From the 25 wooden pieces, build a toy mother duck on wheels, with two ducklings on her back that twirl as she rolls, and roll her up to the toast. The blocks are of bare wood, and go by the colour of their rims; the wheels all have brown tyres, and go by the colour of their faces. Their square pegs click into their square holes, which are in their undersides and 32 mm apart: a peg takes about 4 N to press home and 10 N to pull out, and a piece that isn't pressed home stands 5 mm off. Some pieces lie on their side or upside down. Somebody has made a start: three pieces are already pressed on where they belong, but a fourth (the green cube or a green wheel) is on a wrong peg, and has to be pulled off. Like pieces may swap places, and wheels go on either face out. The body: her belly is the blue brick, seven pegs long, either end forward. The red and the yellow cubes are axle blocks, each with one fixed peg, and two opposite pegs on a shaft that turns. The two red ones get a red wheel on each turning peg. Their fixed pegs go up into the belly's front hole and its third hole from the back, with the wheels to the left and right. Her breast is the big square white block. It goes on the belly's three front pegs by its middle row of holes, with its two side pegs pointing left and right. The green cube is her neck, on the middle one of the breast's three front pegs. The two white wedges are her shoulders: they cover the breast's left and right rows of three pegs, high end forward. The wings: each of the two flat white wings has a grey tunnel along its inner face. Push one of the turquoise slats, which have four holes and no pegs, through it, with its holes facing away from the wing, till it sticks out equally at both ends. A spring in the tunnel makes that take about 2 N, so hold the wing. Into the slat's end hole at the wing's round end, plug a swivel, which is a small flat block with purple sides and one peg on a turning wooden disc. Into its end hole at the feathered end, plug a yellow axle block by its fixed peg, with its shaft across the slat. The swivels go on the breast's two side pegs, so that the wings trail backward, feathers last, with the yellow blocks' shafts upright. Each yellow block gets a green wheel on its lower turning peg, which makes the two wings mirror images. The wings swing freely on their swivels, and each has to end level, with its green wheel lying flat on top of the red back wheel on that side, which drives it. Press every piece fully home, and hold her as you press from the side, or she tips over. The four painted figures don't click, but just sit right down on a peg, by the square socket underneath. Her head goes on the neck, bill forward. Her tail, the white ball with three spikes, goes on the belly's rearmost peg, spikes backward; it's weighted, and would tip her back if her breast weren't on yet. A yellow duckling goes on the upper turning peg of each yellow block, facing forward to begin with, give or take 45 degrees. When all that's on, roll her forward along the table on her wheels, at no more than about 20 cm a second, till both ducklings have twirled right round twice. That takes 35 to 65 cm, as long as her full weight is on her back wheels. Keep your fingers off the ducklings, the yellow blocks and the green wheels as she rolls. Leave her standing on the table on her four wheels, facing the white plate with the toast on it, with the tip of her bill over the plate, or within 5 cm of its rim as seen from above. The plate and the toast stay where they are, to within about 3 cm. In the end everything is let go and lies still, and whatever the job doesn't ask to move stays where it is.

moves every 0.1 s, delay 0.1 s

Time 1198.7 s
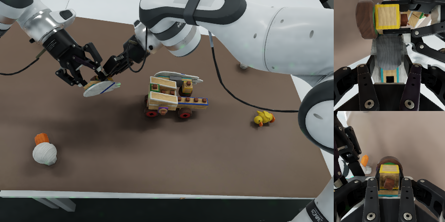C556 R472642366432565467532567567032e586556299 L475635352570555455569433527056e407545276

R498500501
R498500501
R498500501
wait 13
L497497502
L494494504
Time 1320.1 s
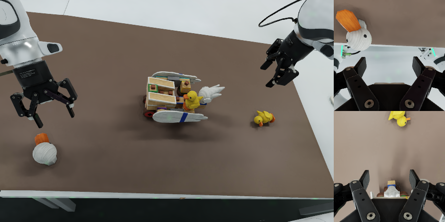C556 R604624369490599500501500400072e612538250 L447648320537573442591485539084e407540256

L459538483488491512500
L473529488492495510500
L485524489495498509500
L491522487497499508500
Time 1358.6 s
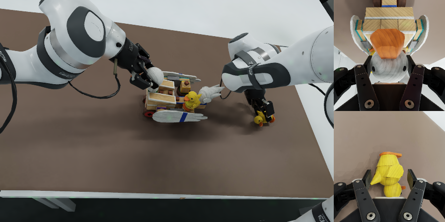C556 R631673362558571460515443419065e599550295 L518634364571570504495500600063e416543268

R502501501 L498511503
R501501501499500500460 L498511503
R499501501499500500460 L498511503
R499501501499500500460 L498511503
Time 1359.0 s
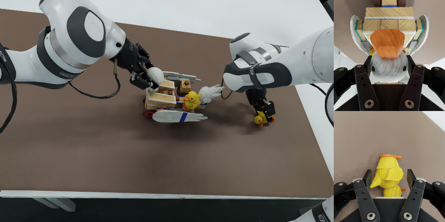C556 R632673362557571460514443419048e600550295 L518634364571570504495500600063e416543268

R499501501499500500460 L498511503
R499501501499500500460 L498511503
R499501501499500500460 L498511503
R499501501499500500460 L498511503
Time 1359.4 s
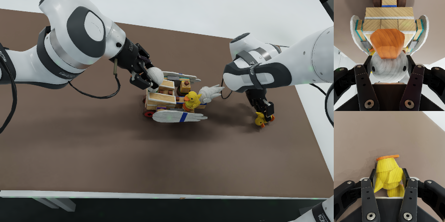C556 R632673362557571460514443419047e600551295 L518634364571570504495500600063e416543268

L498511503
L498511503
L498511503
L498511503
L498511503
L498511503
L498511503
L498511503
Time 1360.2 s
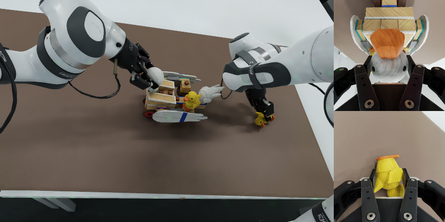C556 R632673362558571459514442420047e599551296 L518634364571570504495500600063e416543268

L498511503
L498511503
L498511503
L498511503
R500497500 L498511503
R500493500 L498511503
R498487501501502504490 L498511503
R496481502501504508490 L498511503
R492479503503508518490 L498511503
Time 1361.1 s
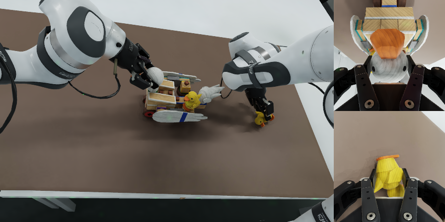C556 R631672364557572459515442420047e600551296 L518634364571570504495500600063e416543268

R489479503505512526490 L498511503
R487479504508514533490 L498511503
R485480506510516537490 L498511503
R484481507511516539490 L498511503
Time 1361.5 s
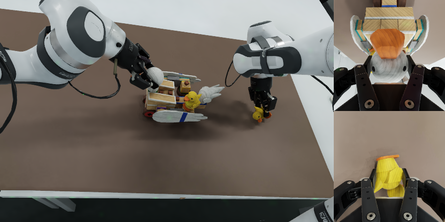C556 R627670367528586456520450416047e605550294 L518634364571570504495500600063e416543268

R483482508511516539490 L498511503
R482483509511516539490 L498511503
R481483509511516539490 L498511503
R480483510511517539490 L498511503
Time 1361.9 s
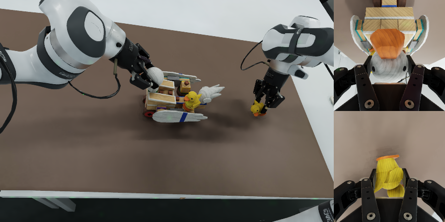C556 R623668370484592463522467408047e611548292 L518634364571570504495500600063e416543268

R481483510511517539490 L498511503
R480483510510516539490 L498511503
R481485510509516539490 L498511503
R481487510509516539490 L498511503
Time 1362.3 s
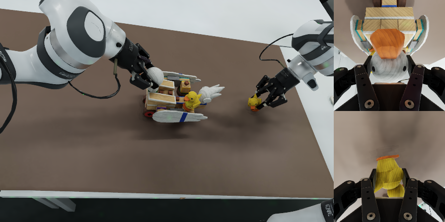C556 R617665374444580479516485402047e617550293 L518634364571570504495500600063e416543268

R482487511509515539490 L498511503
R484487510508513534490 L498511503
R487487510507511529490 L498511503
R489489508505508519490 L498511503
